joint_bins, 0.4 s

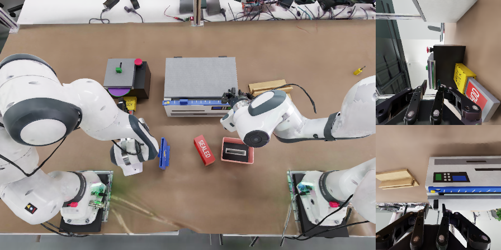R joints 44 0 12 -143 -90 138 -47, 391 -152 189, 78 -1 -63, 2 100 0, 39. L joints -36 32 -22 -157 108 78 -94, 389 368 113, 97 24 0, 0 0 -100, 31. Camera -14 35 938, 32 2 -95, 0 -100 -2

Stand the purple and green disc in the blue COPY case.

128 128 128 128 127 128 128 119 130 126 137 129 137 133 130 90
